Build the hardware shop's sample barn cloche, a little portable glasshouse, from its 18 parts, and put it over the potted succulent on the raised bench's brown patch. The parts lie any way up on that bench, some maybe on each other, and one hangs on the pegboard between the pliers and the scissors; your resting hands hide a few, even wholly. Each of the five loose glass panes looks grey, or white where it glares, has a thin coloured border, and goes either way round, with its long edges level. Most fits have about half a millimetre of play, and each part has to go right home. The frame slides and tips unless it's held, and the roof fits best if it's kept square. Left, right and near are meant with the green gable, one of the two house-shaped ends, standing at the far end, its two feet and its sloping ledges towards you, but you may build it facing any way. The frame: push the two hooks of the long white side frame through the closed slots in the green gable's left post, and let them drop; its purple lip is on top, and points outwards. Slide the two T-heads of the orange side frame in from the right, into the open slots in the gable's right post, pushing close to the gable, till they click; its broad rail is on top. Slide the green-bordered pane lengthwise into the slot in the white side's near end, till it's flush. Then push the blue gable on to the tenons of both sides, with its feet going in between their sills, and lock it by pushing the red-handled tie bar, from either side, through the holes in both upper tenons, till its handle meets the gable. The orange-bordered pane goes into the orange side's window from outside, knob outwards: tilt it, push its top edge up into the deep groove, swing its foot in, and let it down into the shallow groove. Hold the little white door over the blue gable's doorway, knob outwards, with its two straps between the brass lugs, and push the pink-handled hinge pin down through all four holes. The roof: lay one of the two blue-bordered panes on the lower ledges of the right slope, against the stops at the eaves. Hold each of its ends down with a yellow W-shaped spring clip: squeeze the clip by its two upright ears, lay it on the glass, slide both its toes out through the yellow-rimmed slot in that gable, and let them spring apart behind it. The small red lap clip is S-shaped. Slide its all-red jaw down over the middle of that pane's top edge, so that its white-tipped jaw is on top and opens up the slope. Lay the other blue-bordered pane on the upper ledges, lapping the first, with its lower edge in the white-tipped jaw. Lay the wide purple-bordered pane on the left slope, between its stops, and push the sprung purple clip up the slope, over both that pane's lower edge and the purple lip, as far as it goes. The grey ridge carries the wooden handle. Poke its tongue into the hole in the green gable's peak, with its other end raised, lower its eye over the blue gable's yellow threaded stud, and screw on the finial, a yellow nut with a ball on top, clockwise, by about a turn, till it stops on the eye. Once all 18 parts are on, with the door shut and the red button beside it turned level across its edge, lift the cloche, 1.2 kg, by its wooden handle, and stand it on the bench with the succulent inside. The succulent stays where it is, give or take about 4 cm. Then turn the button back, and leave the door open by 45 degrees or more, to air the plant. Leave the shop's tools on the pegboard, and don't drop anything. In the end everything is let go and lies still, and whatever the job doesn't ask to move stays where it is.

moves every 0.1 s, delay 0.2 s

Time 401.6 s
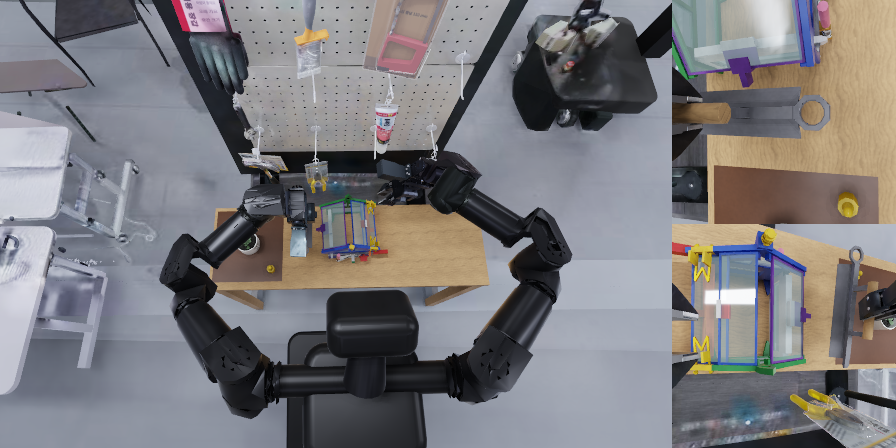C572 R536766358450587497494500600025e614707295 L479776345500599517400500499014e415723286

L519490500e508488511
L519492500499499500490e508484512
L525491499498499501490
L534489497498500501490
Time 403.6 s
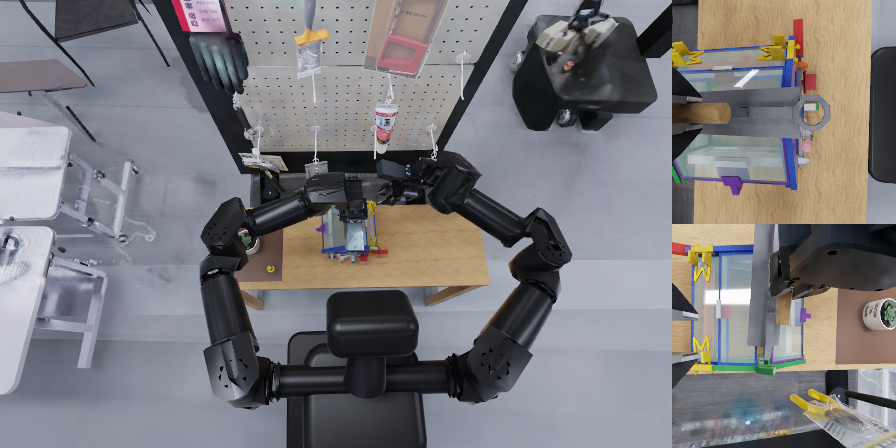C572 R536766358450587497494500600025e614707295 L512773343499600508400500495014e437710303

hold
hold
hold
L500501504
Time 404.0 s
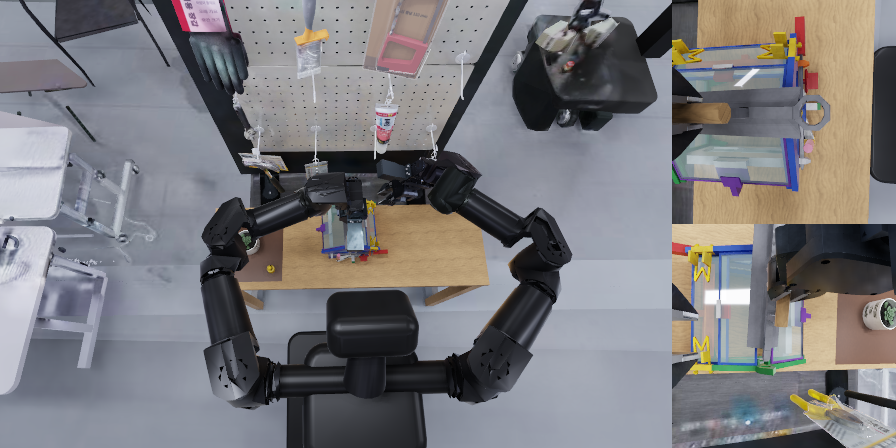C572 R536766358450587497494500600025e614707295 L512774344499600508400499495014e437710303

L500501506
L500501507501499500490
L500501507
L500501504
hold
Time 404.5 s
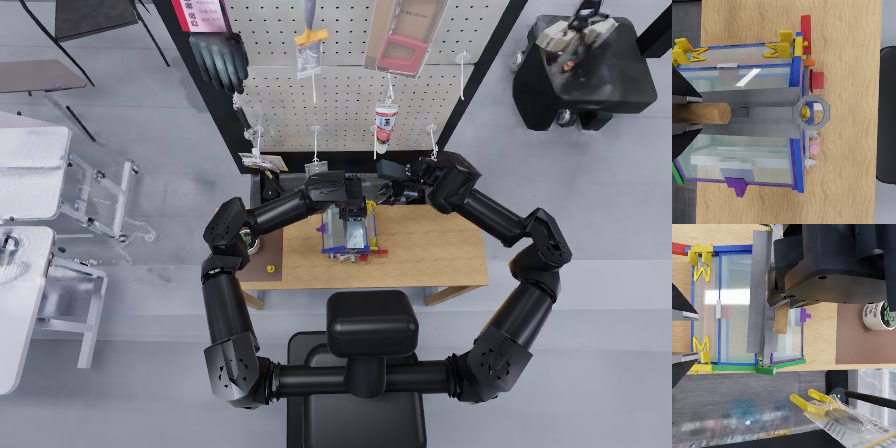C572 R536766358450587497494500600025e614707295 L512775346499600508400500494014e438710303

hold
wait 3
L500500502501500500490
L500500504
L500500505
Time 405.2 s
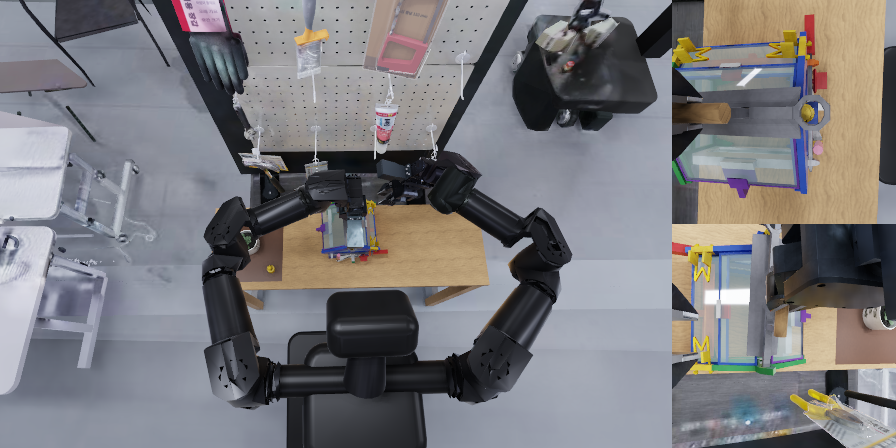C572 R536766358450587497494500600025e614707295 L512775347499600509400500494014e439710303

L500500505501500500490
L500500502
hold
hold
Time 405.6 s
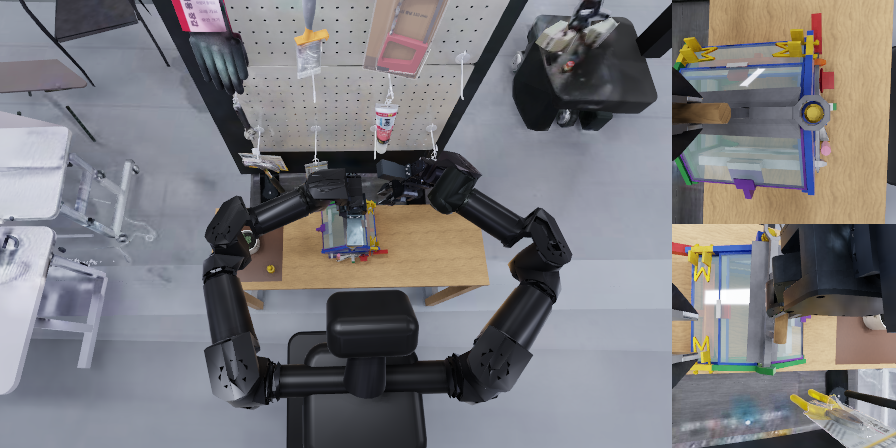C572 R536766358450587497494500600025e614707295 L512775348499599510400500494014e439710303

hold
L500501500502500500490
L500502500503500500490
L500502498503500499490
L500502498503500499490
L500503498503500500490
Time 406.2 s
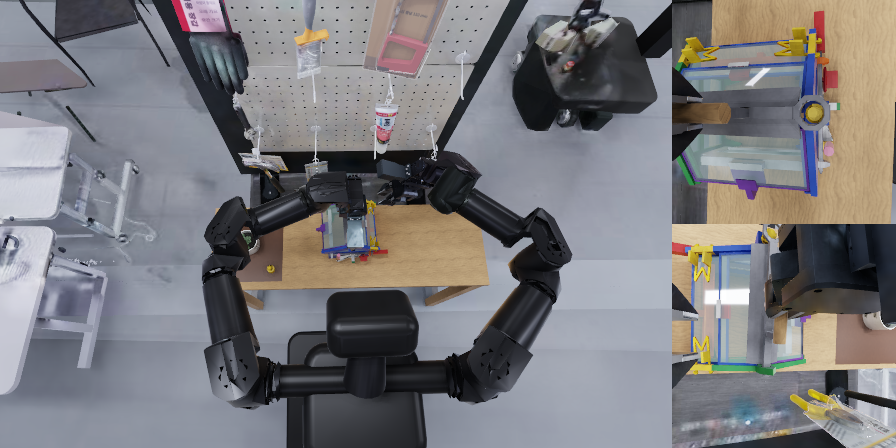C572 R536766358450587497494500600025e614707295 L512776348499599514400500494014e438710303

L500503498503500500490
L500503498503500500490
L500503498503500500490
L500503498503500500490
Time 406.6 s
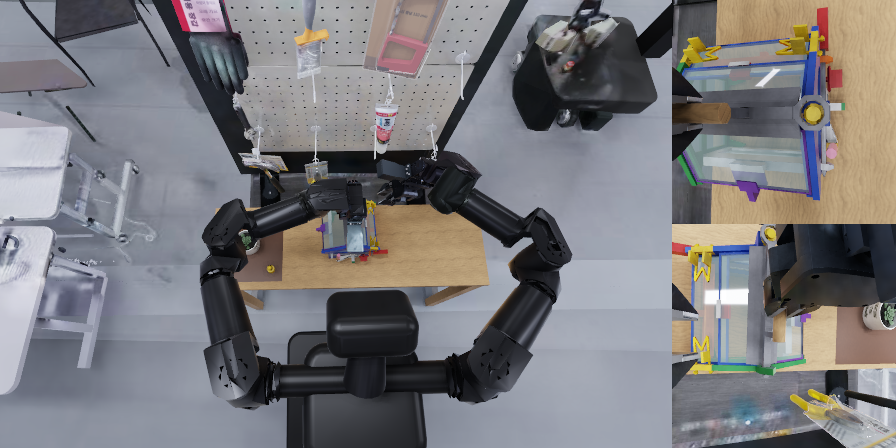C572 R536766358450587497494500600025e614707295 L512777348498598519400500494014e436711302

L500503498503500500490
L500503498503500499490
L500503498502500499490
L500503498502500500490
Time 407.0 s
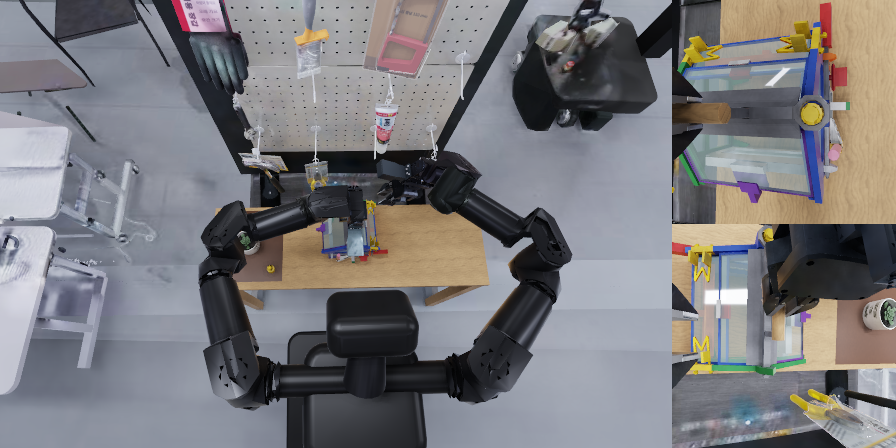C572 R536766358450587497494500600025e614707295 L512778347498597524400500494014e435712301

L500503498503500500490
L500502498
L500502498
hold
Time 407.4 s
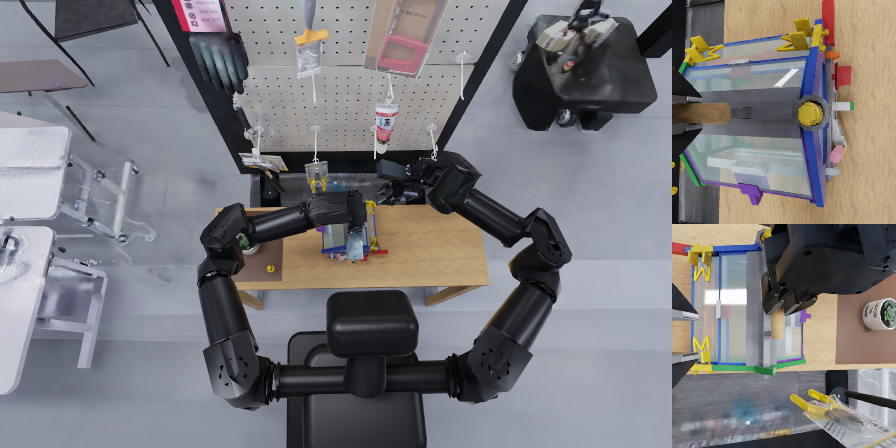C572 R536766358450587497494500600025e614707295 L512779347498596527400500494014e434713301

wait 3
L500500499500500500522
L500500499500500500522
L500500500500500500518
L499500501500500500505
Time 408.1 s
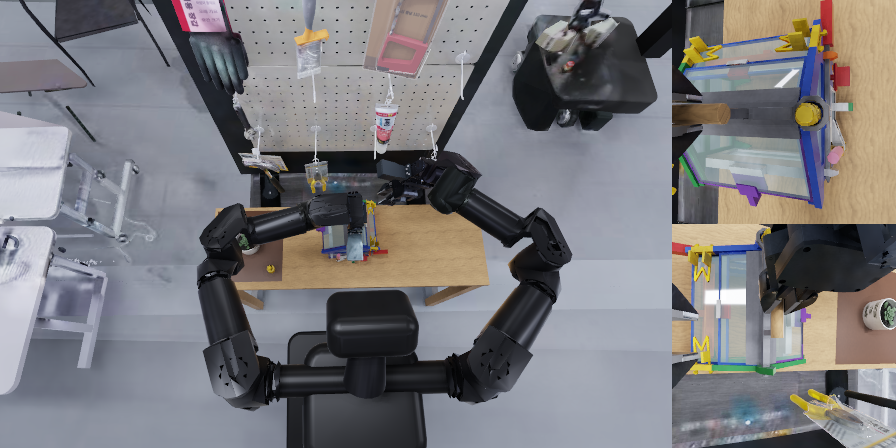C572 R536766358450587497494500600025e614707295 L512779346499596527400500494031e434713301

hold
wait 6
L500491498
L500482495
L500480495
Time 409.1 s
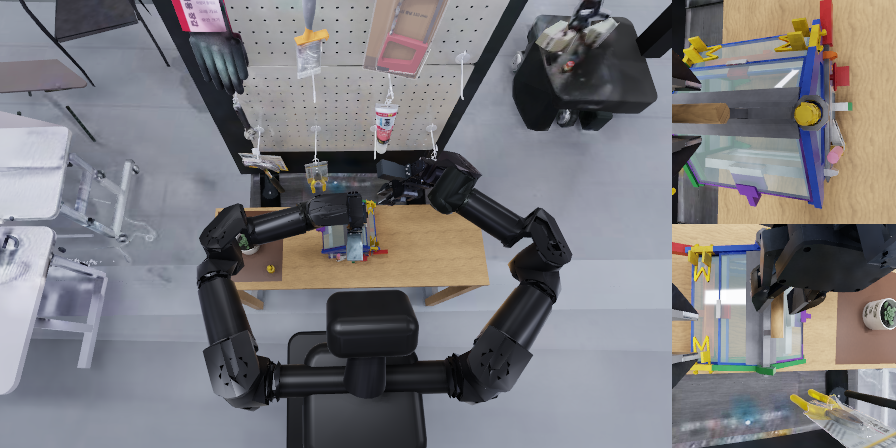C572 R536766358450587497494500600025e614707295 L511778346498596527400500494035e434713301

L498485495
L495490495499498500500
L493492495
L484496492499496499500
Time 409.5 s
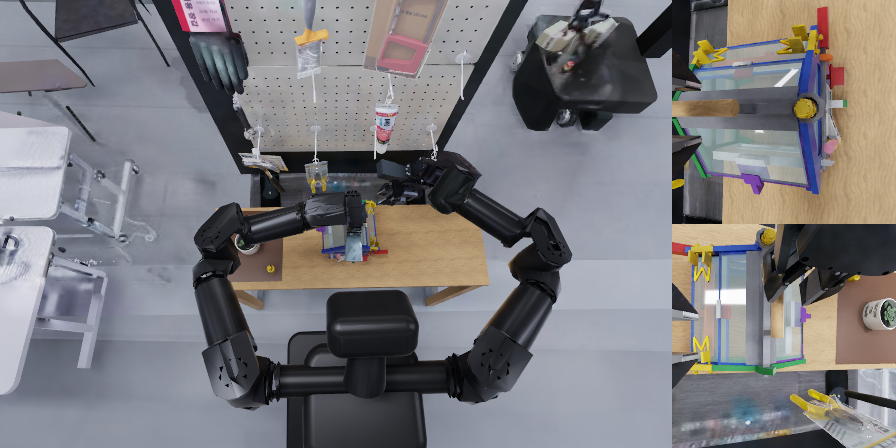C572 R536766358450587497494500600025e614707295 L510772344498596526400500493035e430712300

L477499490498494499500
L473504487496494499500e474496490
L471505485496493498500e472495488
L468505486497493499500
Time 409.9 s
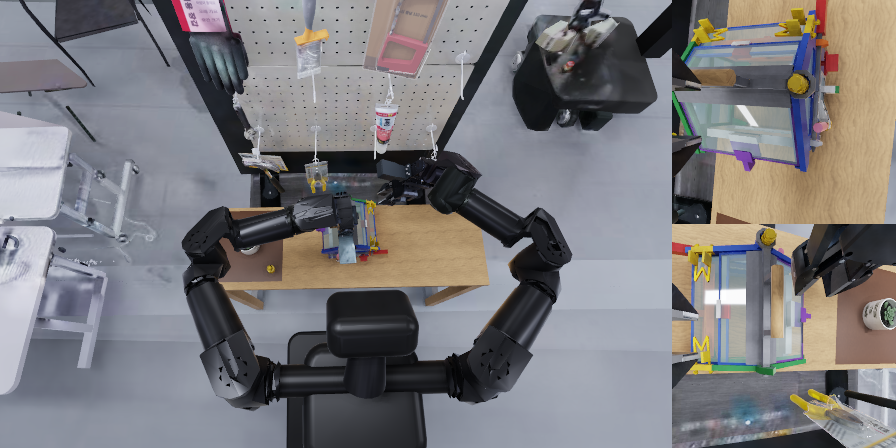C572 R536766358450587497494500600025e614707295 L501772340498597523401501485035e423711297

L482503490498496499500
L483507490498496499500
L476510488497494499500
L470513486496493499500
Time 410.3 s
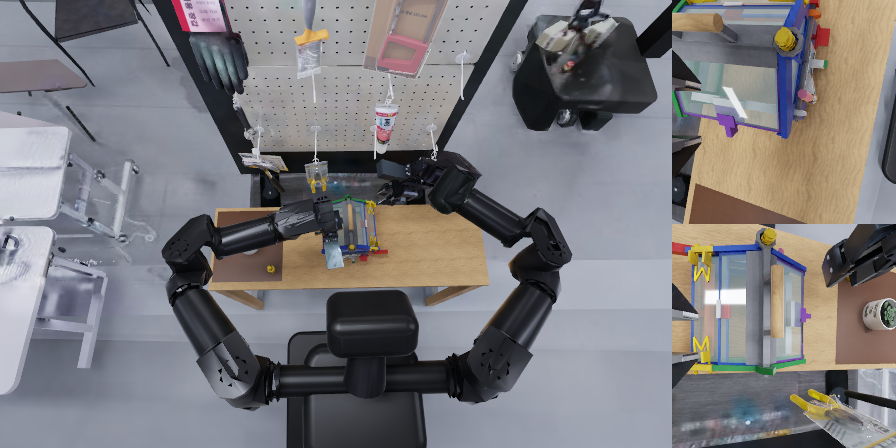C572 R536766358450587497494500600025e614707295 L491774336497598520403502477035e414711291

L482508490498496499500
L482510490498496499500
L476514488497494499500
L470517486496493500500
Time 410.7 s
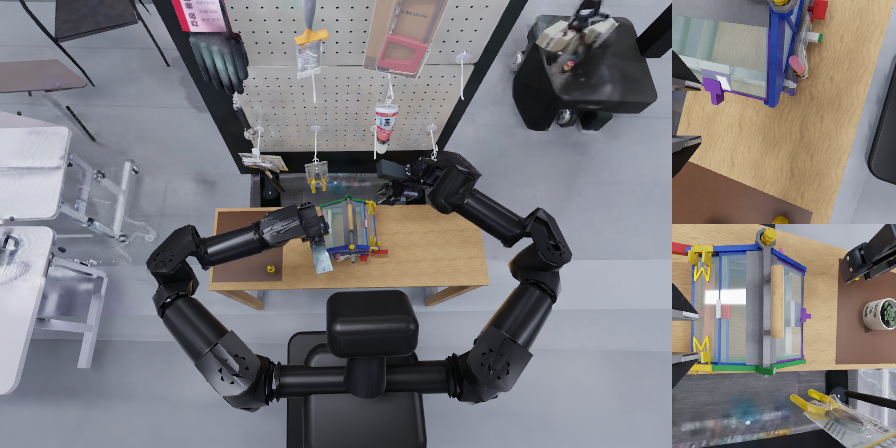C572 R536766358450587497494500600025e614707295 L482778331497599516405502469035e406711284

L482511490498496499500
L483512491498496499500
L477516489497494499500
L471520487496493500500
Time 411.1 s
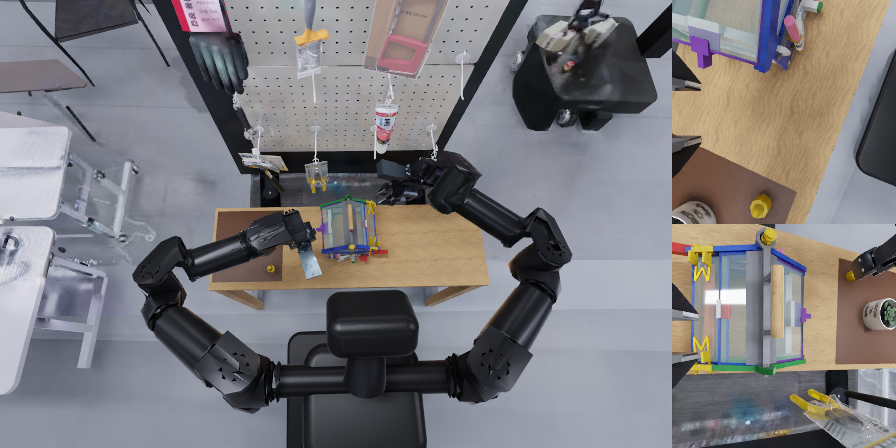C572 R536766358450587497494500600025e614707295 L472783327498599512408502462035e400712278

L482513490498496500500
L484514491498496499500
L479518489497495499500
L472523487496494500500
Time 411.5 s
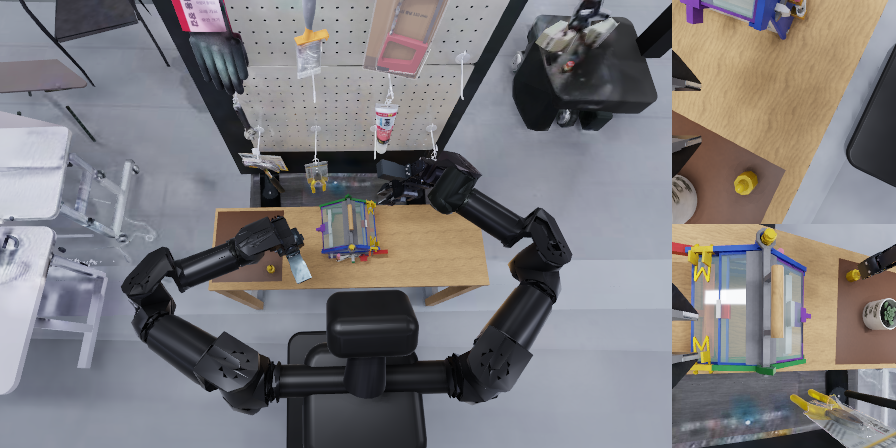C572 R536766358450587497494500600025e614707295 L463789323498600509411502455035e395711271

L483515491498496499500
L484516492498496500500
L480521491498495499500
L474526489497494500500
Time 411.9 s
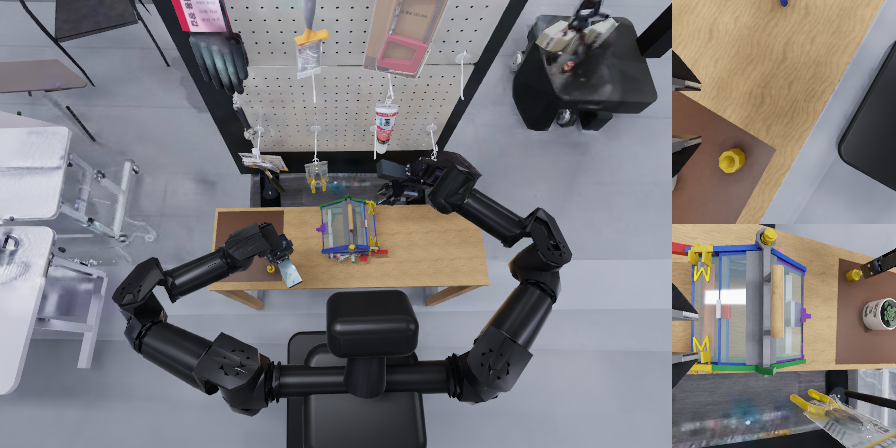C572 R536766358450587497494500600025e614707295 L455797319498600505414502448035e392711266

L484517492498497500500
L487514493498497500500
L486515494498497500500
L486515493498497500500
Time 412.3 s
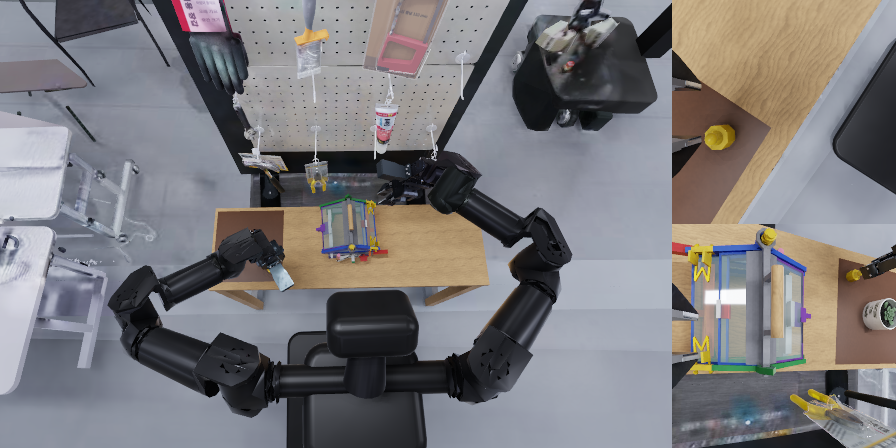C572 R536766358450587497494500600025e614707295 L447804316499600503418501443035e390711262

L491514495
L494513496499498500500
L496511496
L499509498
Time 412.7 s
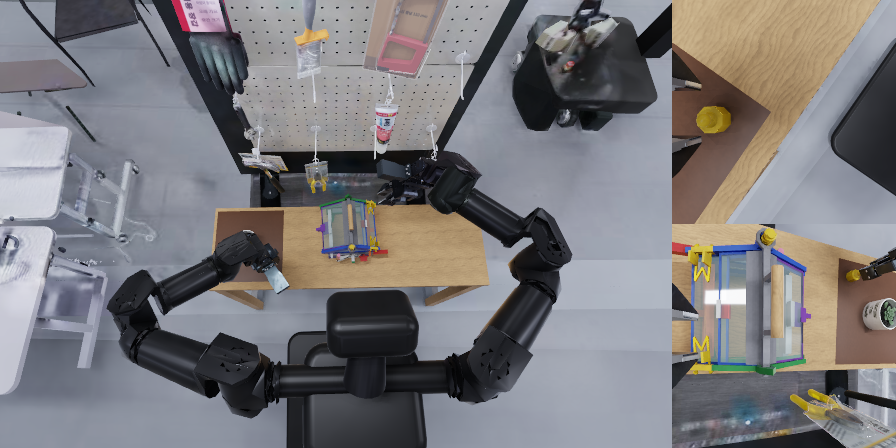C572 R536766358450587497494500600025e614707295 L442810314499600501420500440035e390712260

L500508499
L501508499
L502508499
L502508499
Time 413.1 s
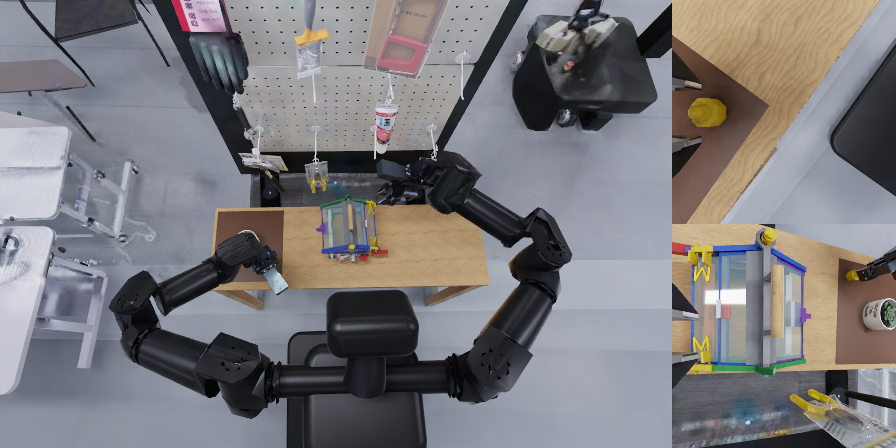C572 R536766358450587497494500600025e614707295 L442813313499600501420500440035e390713260

L501508499e502508499
L501505499e501506498
L501501499
L502500501
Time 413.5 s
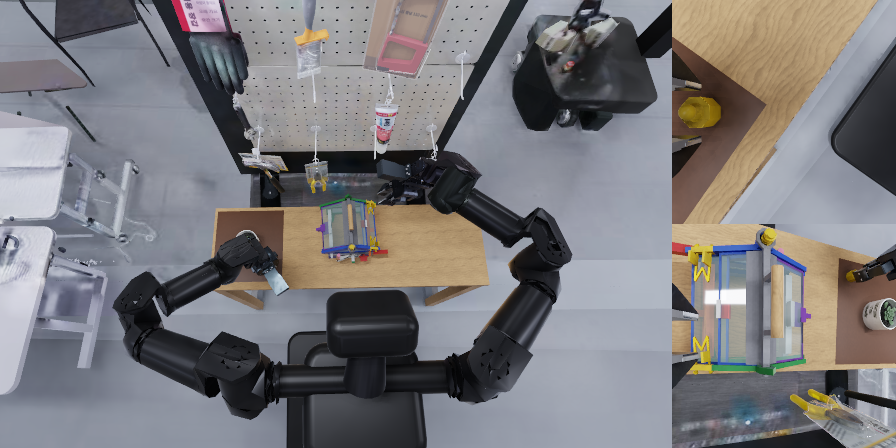C572 R536766358450587497494500600025e614707295 L442816313499600501420500440035e391715261

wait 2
L502506500
L502510499
L501510498
L501509499
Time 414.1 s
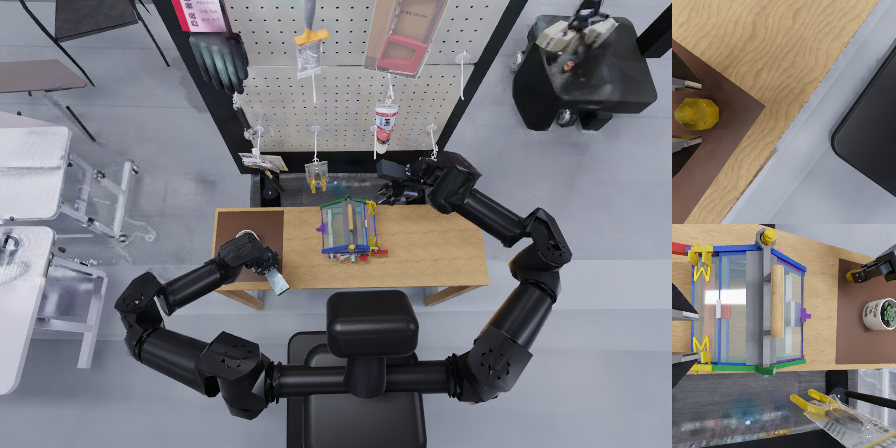C572 R536766358450587497494500600025e614707295 L442818313499600501420500440035e392716261

L501508500
L500507499
L500507499
L501508499
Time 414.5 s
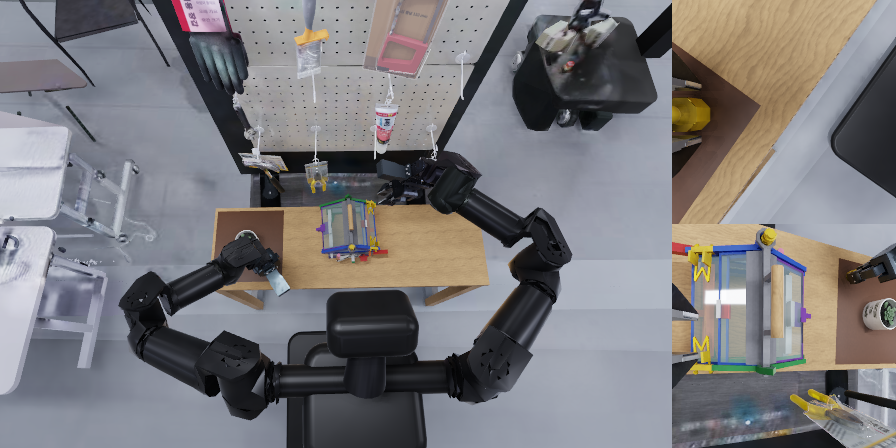C572 R536766358450587497494500600025e614707295 L442821313499600501420500440035e392718262

L501508499
L501505499
L501502499
L501501499500500500464
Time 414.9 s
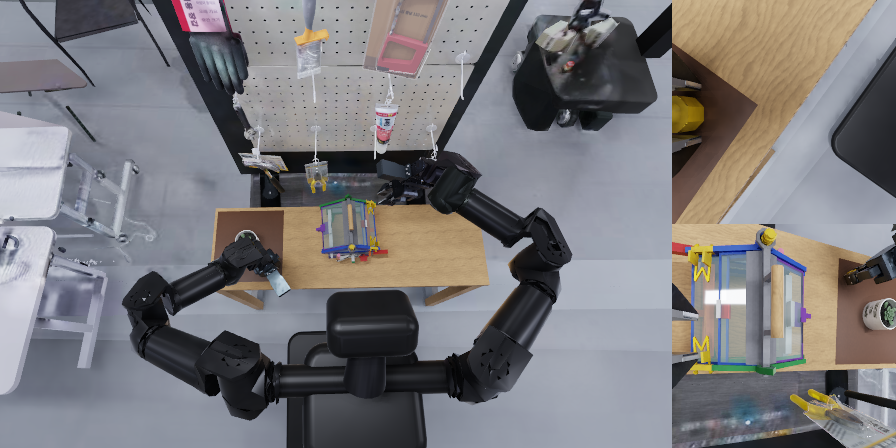C572 R536766358450587497494500600025e614707295 L442823313499600501420500440035e393719262

L501501499500500500464
L501500499500500499475
L501500500500500499474
L501500499500500500474
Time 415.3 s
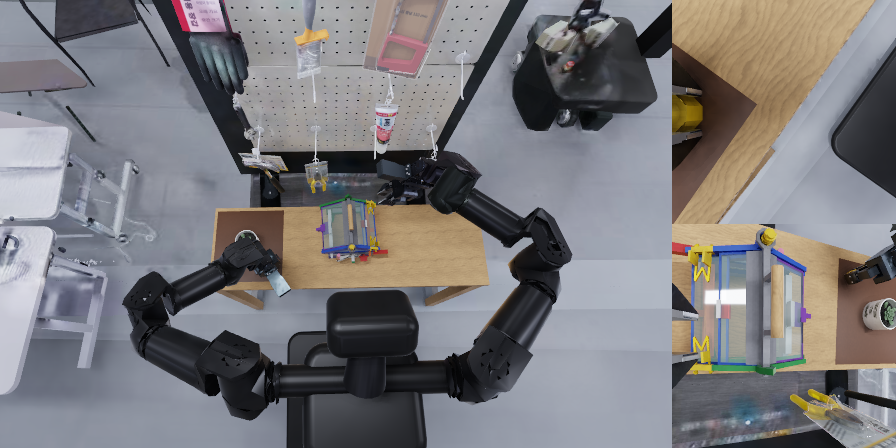C572 R536766358450587497494500600025e614707295 L442823313499600501420500440026e393719262

hold
hold
hold
hold
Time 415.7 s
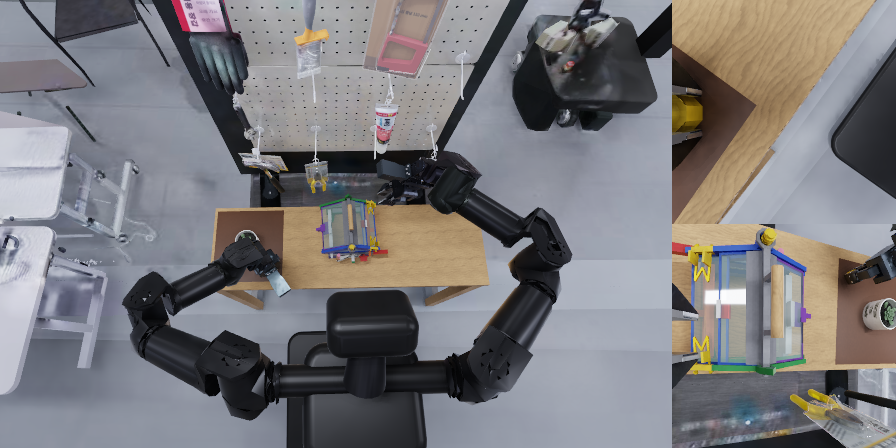C572 R536766358450587497494500600025e614707295 L442823313499600501420500440026e393718262

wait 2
L500490500
L501479500
L503476504
L507479504500501499490
L514478504500504499490
L519475505501505500490
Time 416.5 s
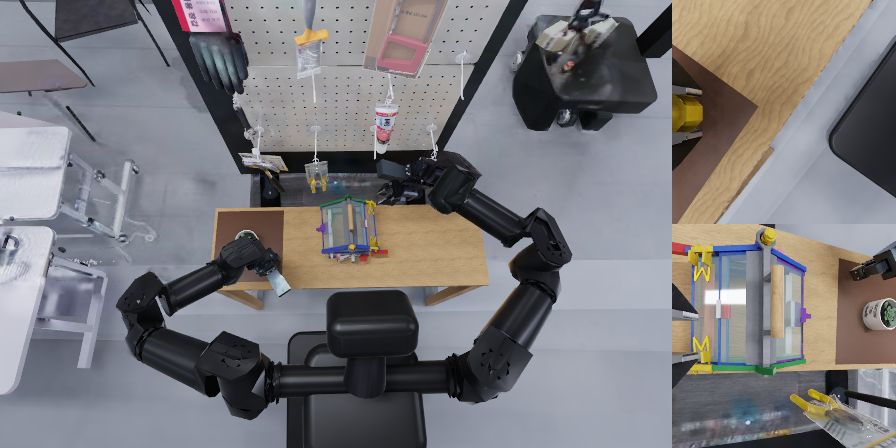C572 R536766358450587497494500600025e614707295 L444816312499600500420499440026e392716262

L530467506501507500490
L539461506501508499490
L544459508501509498490
L544462507501510499490
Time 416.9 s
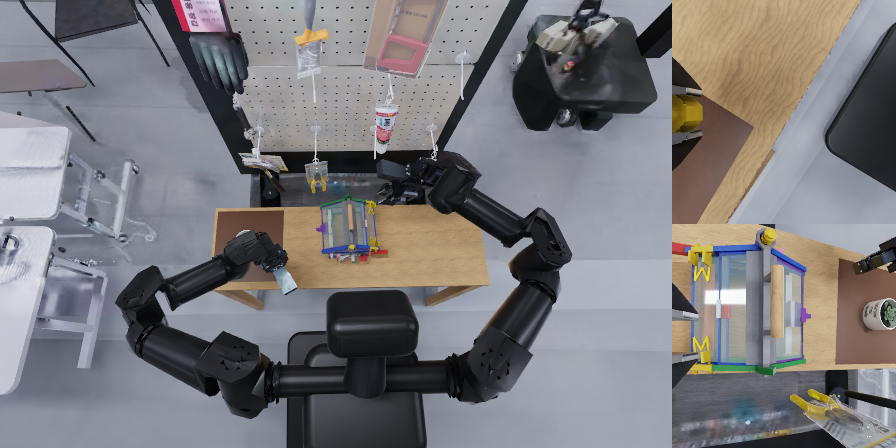C572 R536766358450587497494500600025e614707295 L455803314499600500414499448026e394715266

L546465508501511499490e520508523
L547467508501511499490e524509525
L541474506501509499490
L534479506501508499490
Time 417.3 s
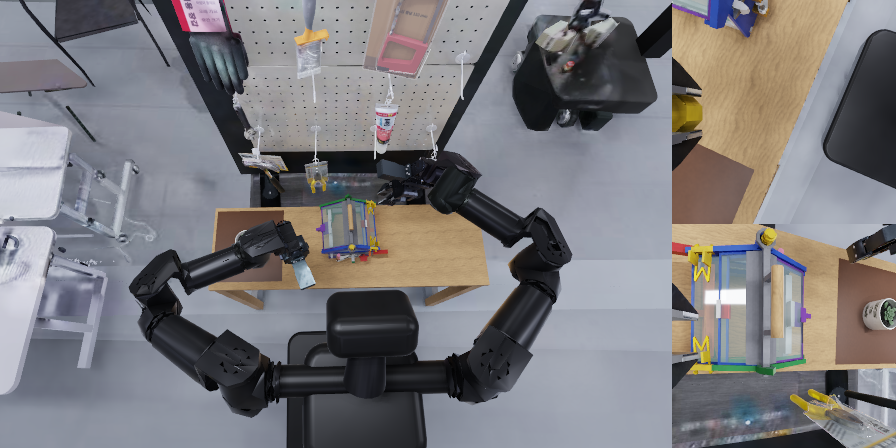C572 R536766358450587497494500600025e614707295 L473789317499600500407499462026e400717275

L532481506500507500490
L520487505500504500490
L521489505501505499490
L527488505500507500490
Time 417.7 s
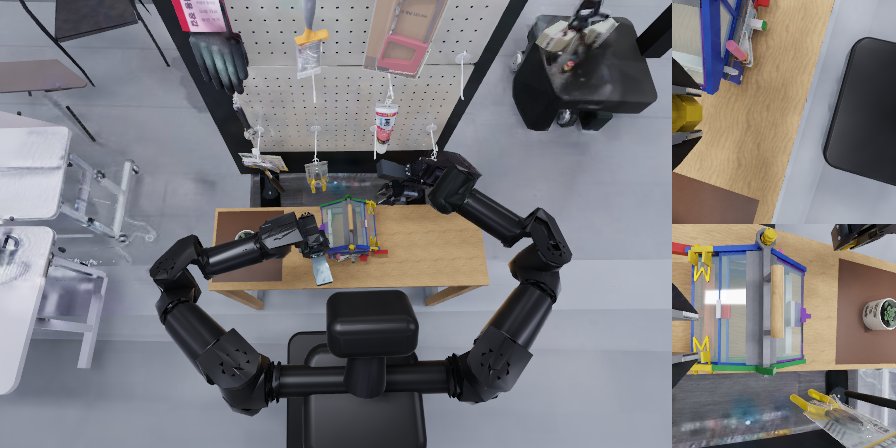C572 R536766358450587497494500600025e614707295 L486782319500600500404500471026e409718284

L534485505500508500490
L520491505501504500490e516488516
L521494505501505499490e517487516
L526494506500507500490
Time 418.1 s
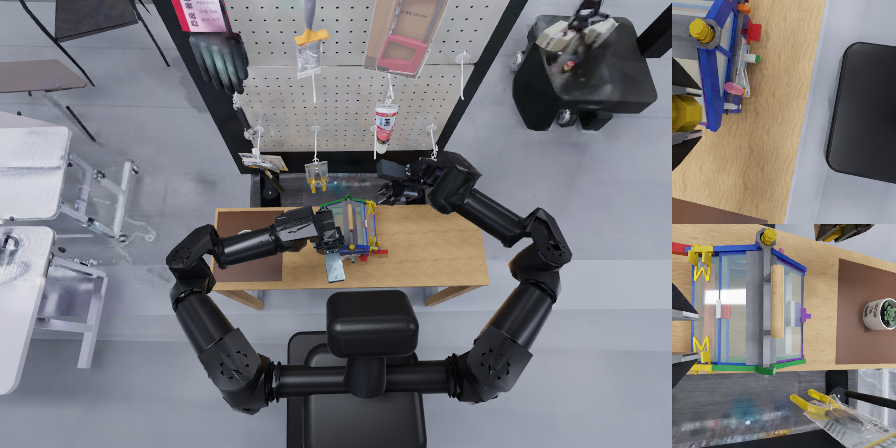C572 R536766358450587497494500600025e614707295 L497778320500600500402500480026e417717291

L530494505500507500490
L516497504500503501490
L513498503500503500490
L515498503500504500490e514487510
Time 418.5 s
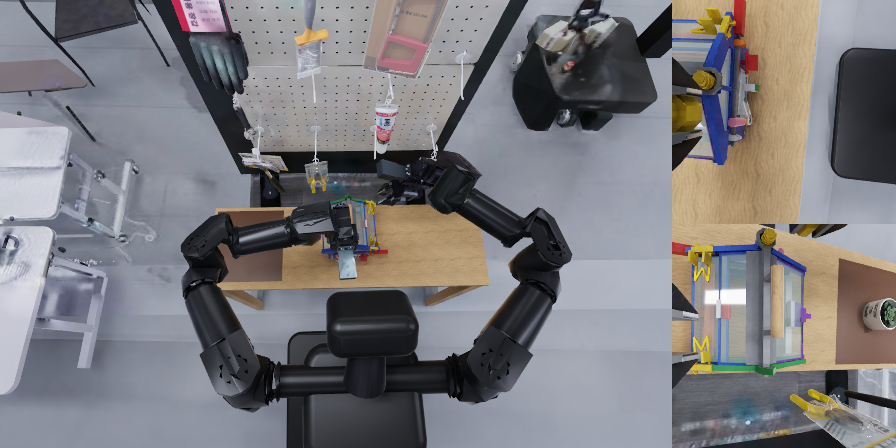C572 R536766358450587497494500600025e614707295 L506776322500600500401500489026e425714297

L514498503500503500490e513485510
L509500505
L508504503500501500490
L505503501
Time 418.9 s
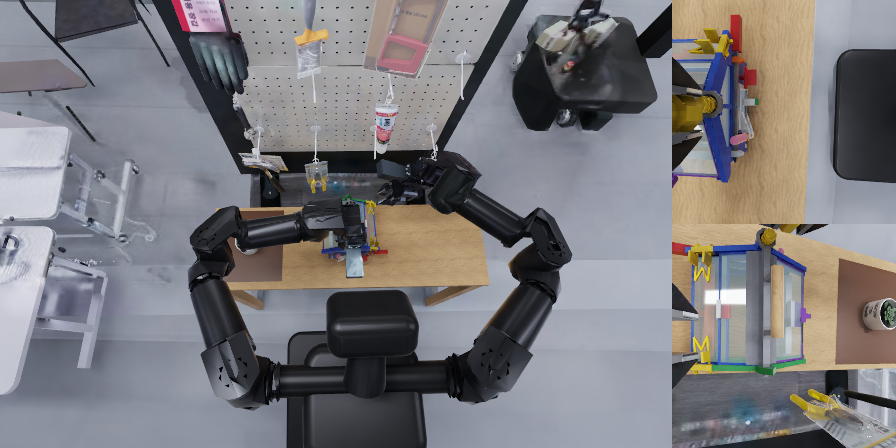C572 R536766358450587497494500600025e614707295 L512776323499600500400499493026e430712300

L501504501
L501506501e501494502
L501508500e502494502
L500506502
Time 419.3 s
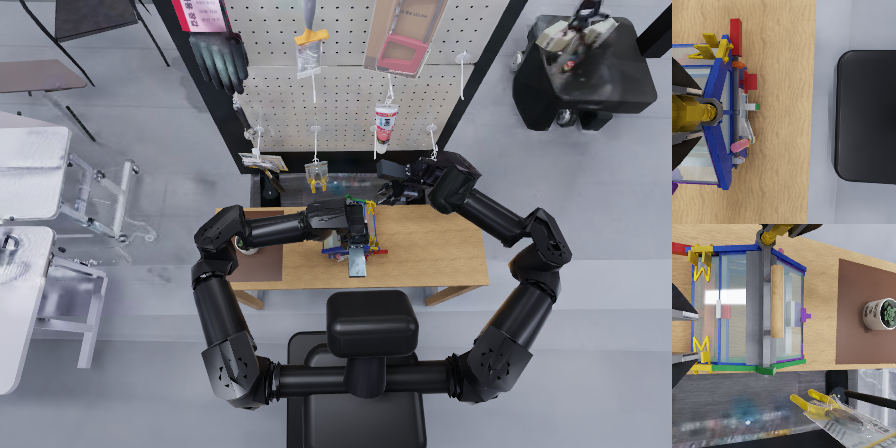C572 R536766358450587497494500600025e614707295 L513778323500600500400500494026e431711300

L500505501
L500503501
hold
hold
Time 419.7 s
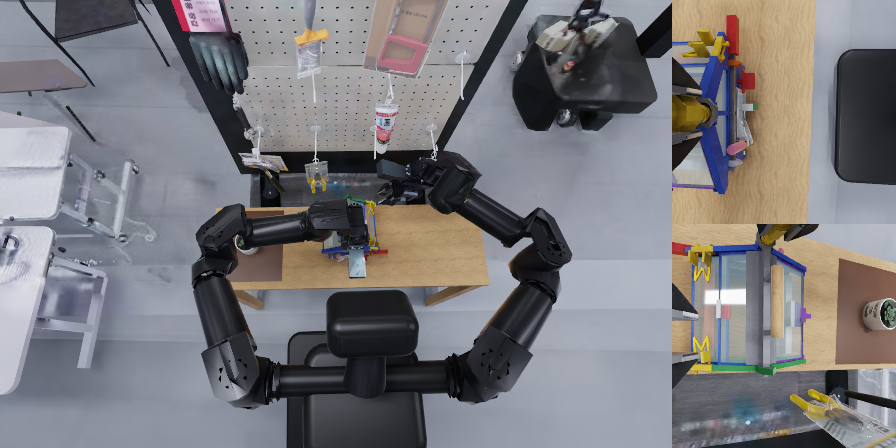C572 R536766358450587497494500600025e614707295 L513780323499600500400499493026e432711301

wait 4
L500500501500493500490
L500501502500485500490
L500500500500481500490
L499499500500478500490
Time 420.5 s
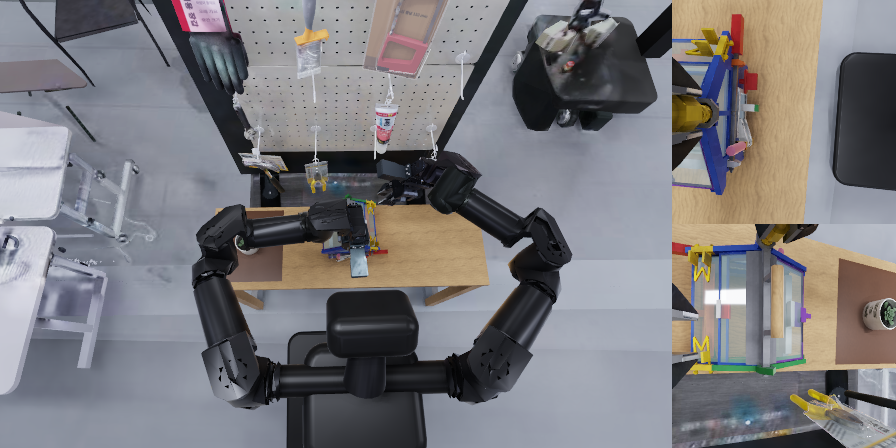C572 R536766358450587497494500600025e614707295 L513780324500600500402500482026e432712300

L500499499500476500490
L500499499500475500490
L502499497500475500490
L501499497500474499490e509502502
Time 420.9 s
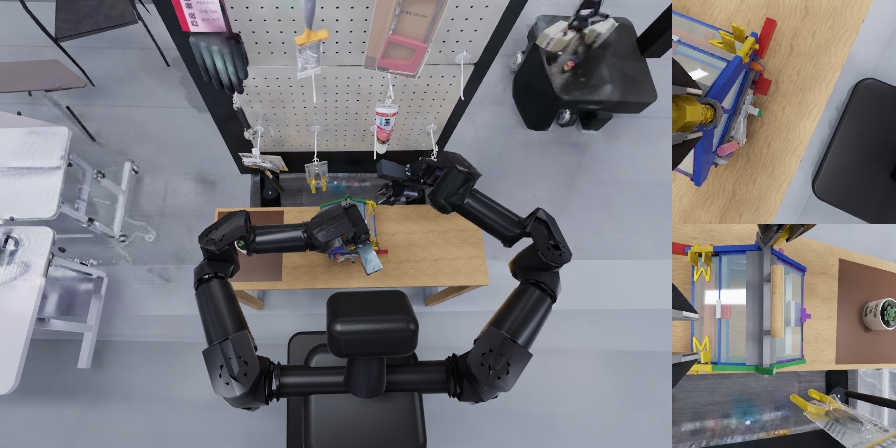C572 R536766358450587497494500600025e614707295 L513780325499600500414499449026e433715299

L501500497500475499490e510499503
L500499500500477500490
L501499499500480500490
L501499498500482500490
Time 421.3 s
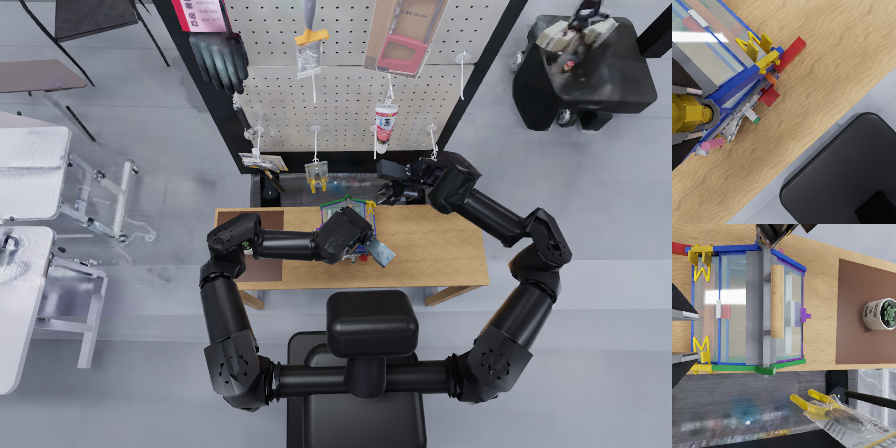C572 R536766358450587497494500600025e614707295 L513780324499600500443500418026e437717300

L501499498500491500490
Le502496502
hold
hold
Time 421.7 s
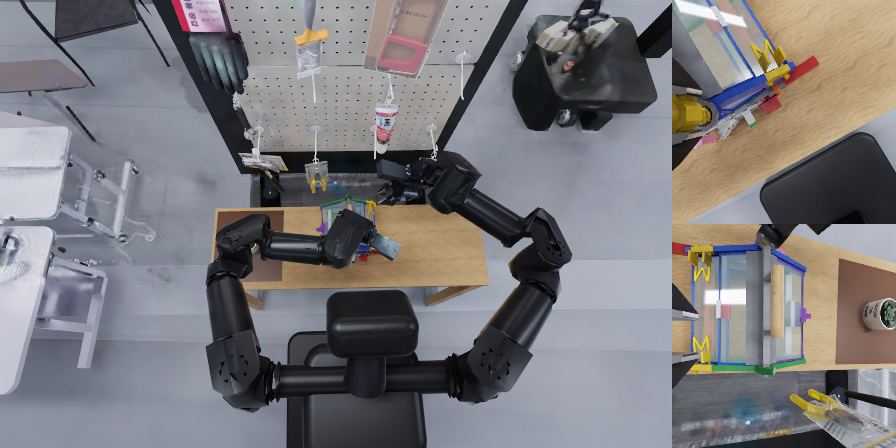C572 R536766358450587497494500600025e614707295 L513781324499600500452500412026e439718300

hold
hold
L500501500499500499490
L500504500
L499506501
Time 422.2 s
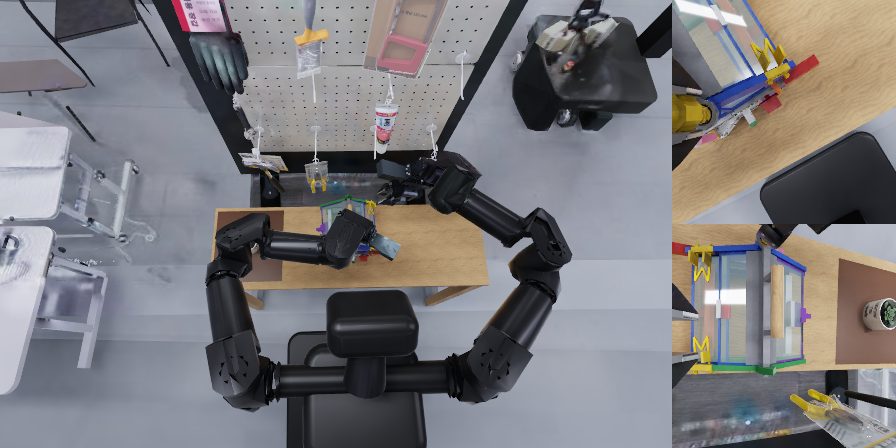C572 R536766358450587497494500600025e614707295 L513780324500600500452500412026e439718301

L498507501500500499490
L498508500
L499508500
L499507500e500499500
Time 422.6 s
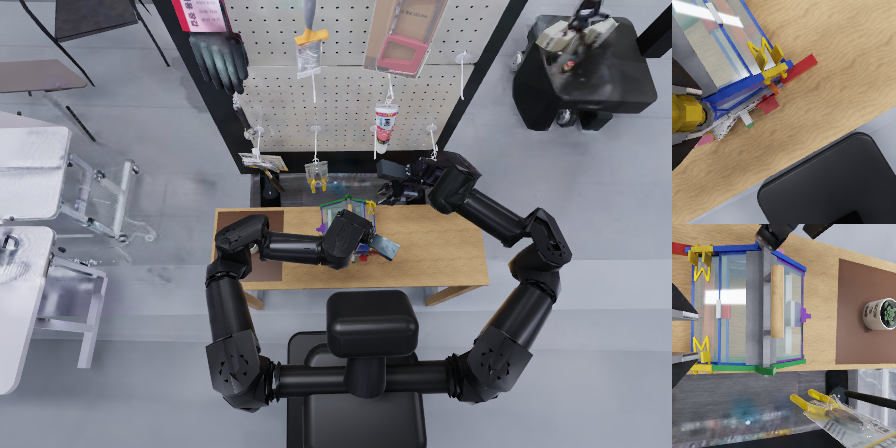C572 R536766358450587497494500600025e614707295 L513782324501600500452501412026e439719300

L498507499e500498501
L498505500
L498505500
L498505500
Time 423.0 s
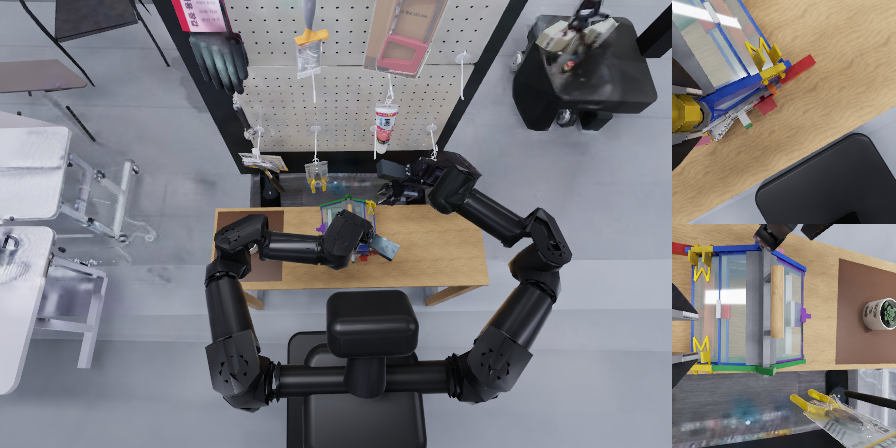C572 R536766358450587497494500600025e614707295 L514783324502600500452501412026e438718300

L498505500
L497505500
L498505500
L498505500
L497505500
L497505500
L498505500
L498505500
L499504500499503499504
L500504500498507498500
L500504500499509499500
L500504500500510500500
L499504501500512500500
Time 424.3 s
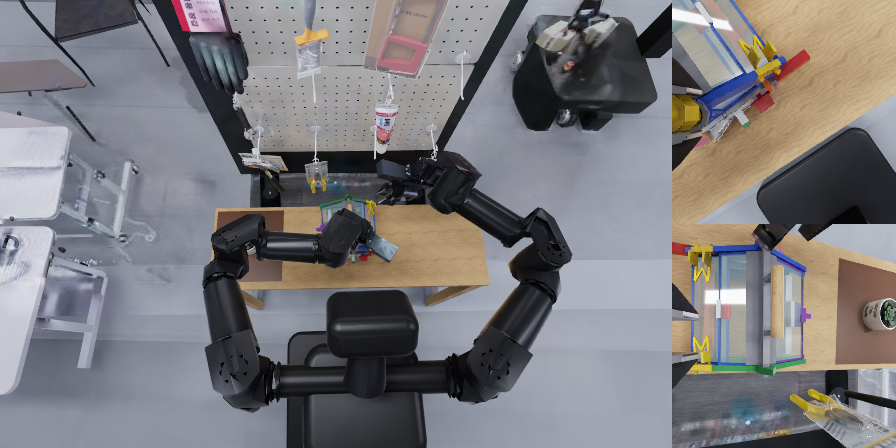C572 R536766358450587497494500600025e614707295 L514783324503600498444500417026e436718300

L498503501500513500500
L498503501501515500500
L498503502501516500500
L498503502500517500500
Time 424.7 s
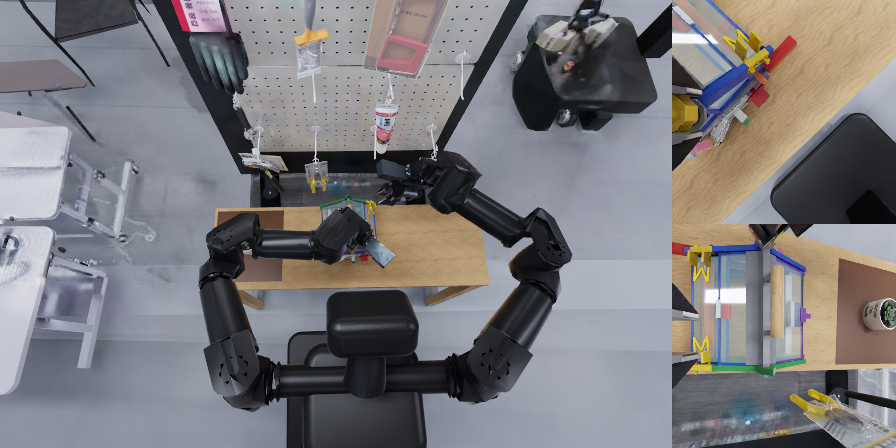C572 R536766358450587497494500600025e614707295 L514783323503600498428501431026e434716300

L498503503500517500500
L498503503500516500500
L498503503501516500500
L498503503501517500500
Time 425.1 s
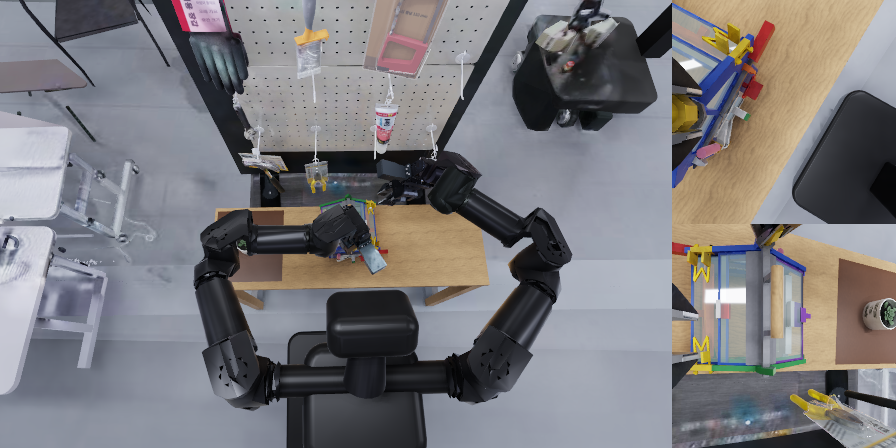C572 R536766358450587497494500600025e614707295 L514783323502600496412500452026e432713300

L498504503500517500500
L497504503500517500500
L497504503501517500500
L498504503501517501500
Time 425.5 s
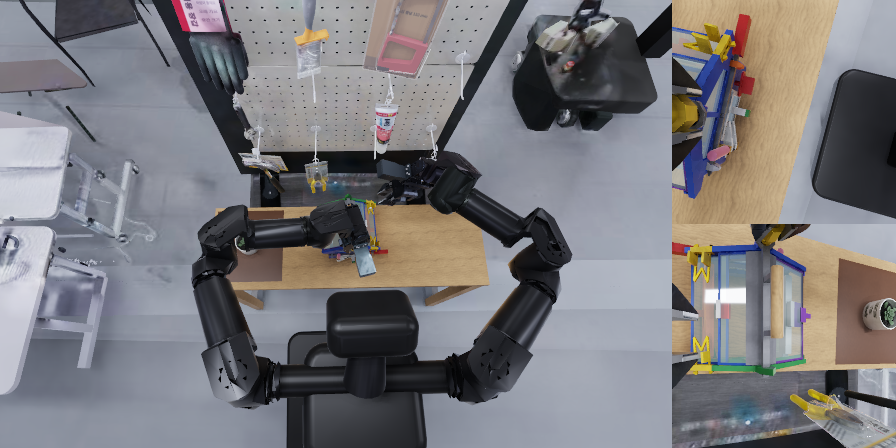C572 R536766358450587497494500600025e614707295 L514783323502600496402501478026e432710301

L498504504500517501500
L498504504500517500500
L498504504501516500500e506501501
L498504503501516501500e507501502
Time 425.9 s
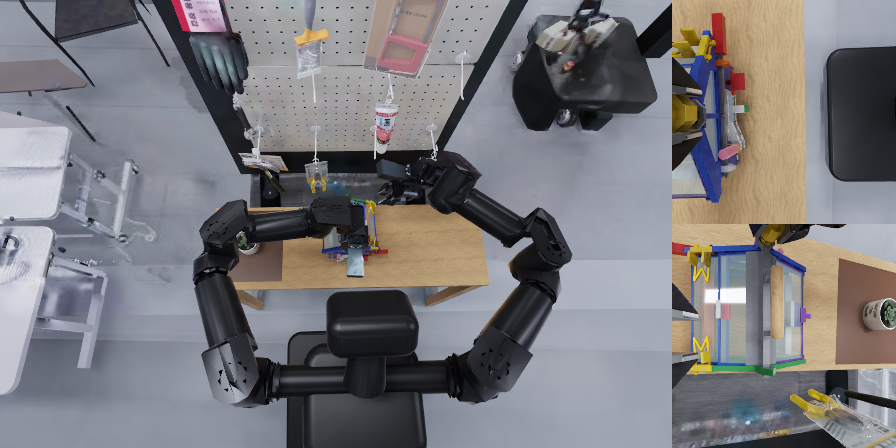C572 R536766358450587497494500600025e614707295 L514783323501600496400501505026e435707303

L498504502500517501500
L497503503500517500500
L497504503500517500500
L498504503500517501500
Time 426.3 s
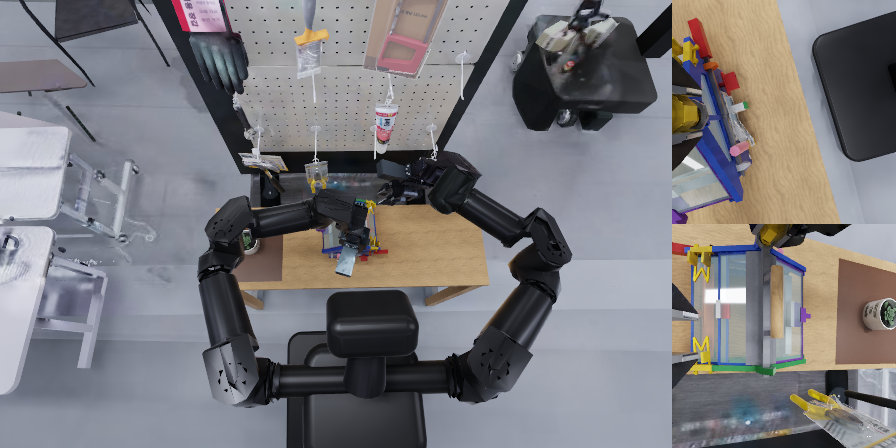C572 R536766358450587497494500600025e614707295 L514783323500600496405502532026e438706304

L498504503501517501500
L497503503501517501500
L497503502500517501500
L498503503500517501500e513505501
